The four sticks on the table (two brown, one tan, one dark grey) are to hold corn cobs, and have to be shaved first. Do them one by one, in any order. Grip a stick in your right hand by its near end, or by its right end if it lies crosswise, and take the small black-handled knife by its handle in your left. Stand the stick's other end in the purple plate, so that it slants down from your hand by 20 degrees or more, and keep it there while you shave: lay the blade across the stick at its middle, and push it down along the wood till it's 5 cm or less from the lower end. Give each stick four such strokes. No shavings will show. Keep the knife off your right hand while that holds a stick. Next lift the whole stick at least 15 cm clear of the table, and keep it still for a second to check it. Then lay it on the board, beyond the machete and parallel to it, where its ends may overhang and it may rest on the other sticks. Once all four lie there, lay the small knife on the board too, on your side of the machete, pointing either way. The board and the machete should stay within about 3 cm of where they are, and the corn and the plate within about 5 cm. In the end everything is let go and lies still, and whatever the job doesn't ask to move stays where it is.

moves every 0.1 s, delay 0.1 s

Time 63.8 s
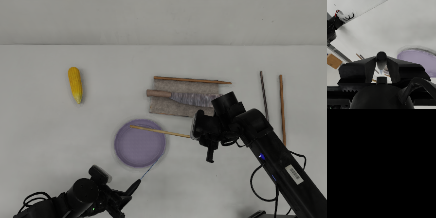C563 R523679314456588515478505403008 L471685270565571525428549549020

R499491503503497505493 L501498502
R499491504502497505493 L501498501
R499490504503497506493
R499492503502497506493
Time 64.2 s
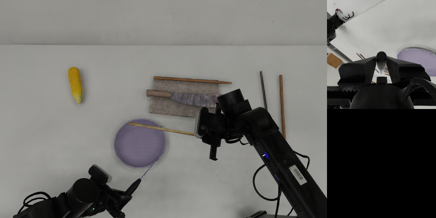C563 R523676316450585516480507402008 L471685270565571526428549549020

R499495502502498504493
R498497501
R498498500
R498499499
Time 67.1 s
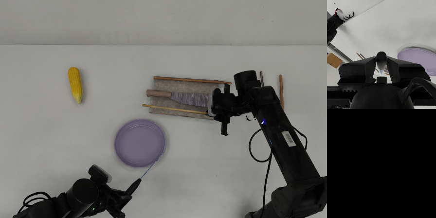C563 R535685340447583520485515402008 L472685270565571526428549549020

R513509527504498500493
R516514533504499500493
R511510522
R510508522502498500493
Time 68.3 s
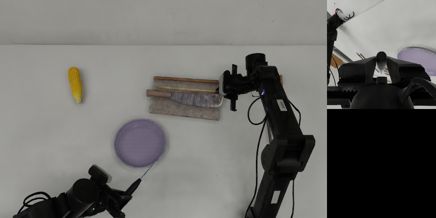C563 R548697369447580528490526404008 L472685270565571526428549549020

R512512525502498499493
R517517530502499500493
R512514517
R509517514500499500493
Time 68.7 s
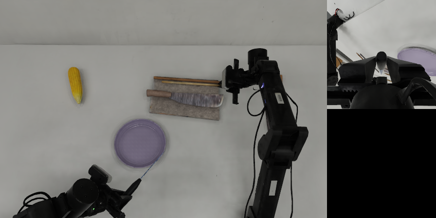C563 R553701379447579530491530405008 L472685270565571526428549549020

R507520515
R508525516
R509522513499500500493
R506514508
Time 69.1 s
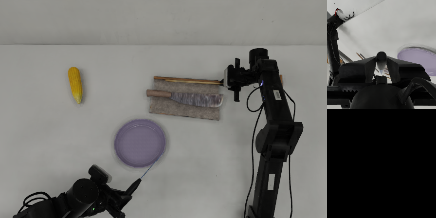C563 R556708385447579531492531405008 L472685270565571526428549549020

R503513504
R502513502
R502514502
R502515501
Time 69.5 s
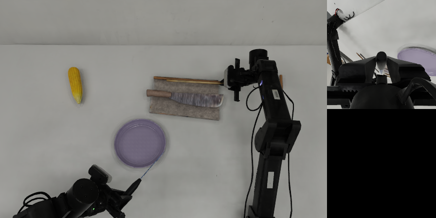C563 R557711387447579531493532406008 L472685270565571526428549549020

R502514500
R502513500
R502513501
R502513501
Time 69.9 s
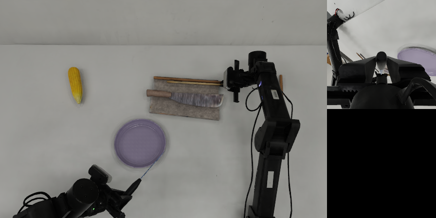C563 R557714387447579531493532406008 L472685270565571526428549549020

R502510499499500500514
R502507498499500500508
R501504499499500501505
hold
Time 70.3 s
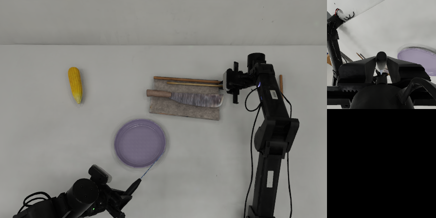C563 R557717387447579531493532406016 L472685270565571526428549549020

R501501499
R502502499
R502502499
hold
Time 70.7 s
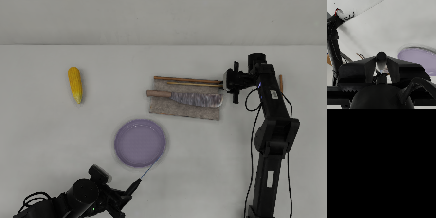C563 R557717387447579531493532406015 L472685270565571526428549549020

hold
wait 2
R506490496
R513479492
R519470484499507501500
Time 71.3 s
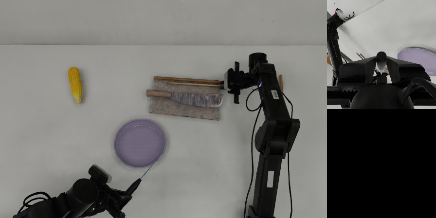C563 R558715386446579530493531405015 L472685270565571526428549549020

R523465478499513502500
R522468478499519503500
R520476479498521504500
R518479479498522504500
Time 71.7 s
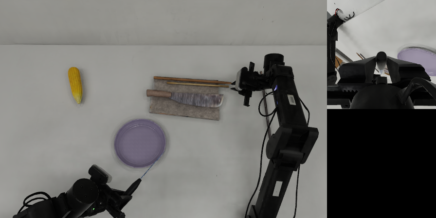C563 R566704378449578537477528407015 L472685270565571526428549549020

R520479480498523504500
R521478480498523503500
R521478479498523503500
R521483479498524503500
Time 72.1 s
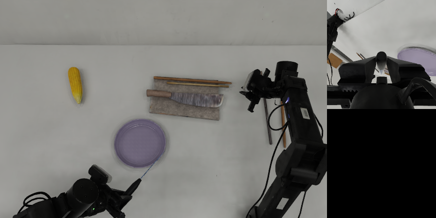C563 R573696369456577547451523416015 L472685270565571526428549549020

R521488479498524504500
R521498479498523504500
R521504479498523504500
R522509479498523503506
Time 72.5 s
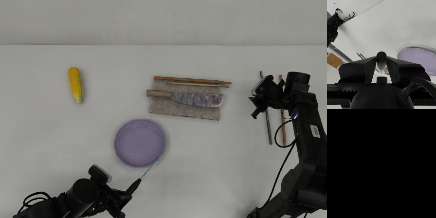C563 R579693361466577554429516432015 L472685270565571526428549549020

R522511480499524503506
R522512480499524503507
R522512480500523503500
R523512479500523503505
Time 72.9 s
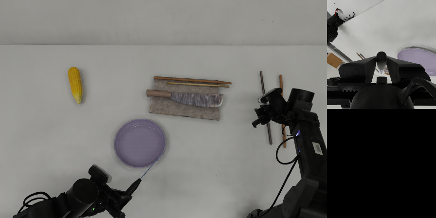C563 R586699352478578558412510453023 L472685270565571526428549549020

R523512479500524502500
R523511479499524502505
R523511479499523502500
R522511481500522502505
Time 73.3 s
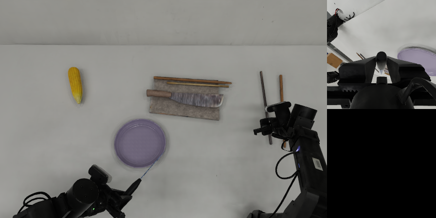C563 R593705343491580560402504479029 L472685270565571526428549549020

R519510484500519502500
R517507488501516501500
R512502493501510500500
R508503498502506499500
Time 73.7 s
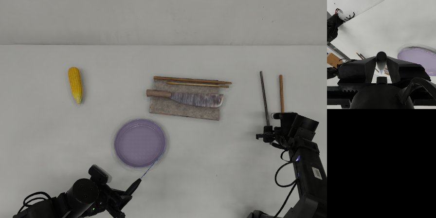C563 R599710337500581559400500499032 L472685270565571526428549549020

R506505500502504498500
R505507499501504498500
R506505500501504498500
R506505500502503498500
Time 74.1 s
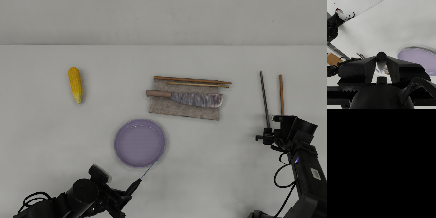C563 R599713336501581558400499503032 L472685270565571526428549549020

R506504500502503498500
R505504501502503498500
R505503501501503498500
R505500501501502498500
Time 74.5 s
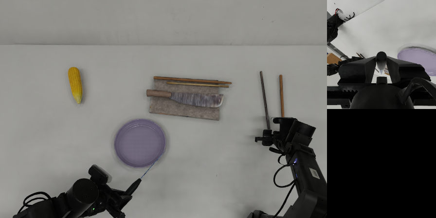C563 R600716335502581559400499505032 L472685270565571526428549549020

R504498501501502498500
R504497502502501498500
R504497502502501498500
R504497502502501498500
R503497501
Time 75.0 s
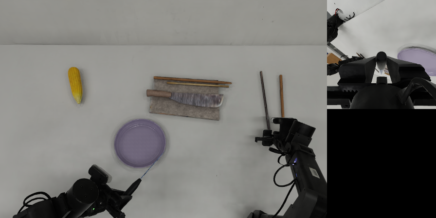C563 R600717335503581559400499505032 L472685270565571526428549549020

R503498501
R502498500
hold
hold
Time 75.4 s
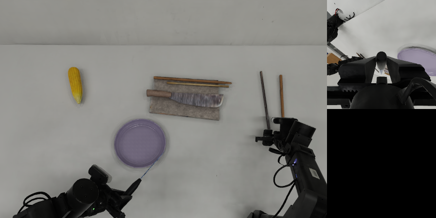C563 R601716335504580560400500506032 L472685270565571526428549549020

hold
hold
R500504500
R500508500
R500510501
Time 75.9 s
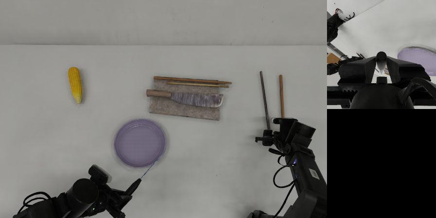C563 R601717335504580560400501506032 L472685270565571526428549549020

R501510501
R501506501500500500467
R500502500500500500467
R500502499499500500481
